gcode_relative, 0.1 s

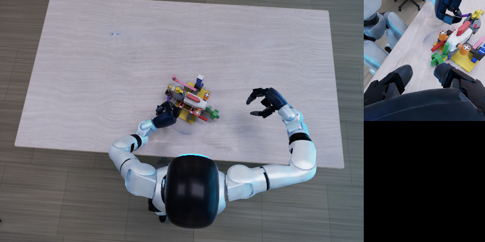R 280 -229 193, -26 77 -59, 95 32 1, 31, tips -18 70 128, -17 108 126, -51 51 54. L 327 95 84, 98 -2 -20, -1 -100 3, 6, tips 0 76 124, 1 88 128, 43 43 56. Camera 31 27 996, 23 1 -97, 3 -100 0

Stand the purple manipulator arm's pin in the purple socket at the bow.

T1 G91 G1 X0.0 Y0.0 Z0.0 A0.0 B0.0 C0.0 S37.2
T2 G91 G1 X0.0 Y0.0 Z-0.6 A0.0 B0.0 C0.0 S0.0
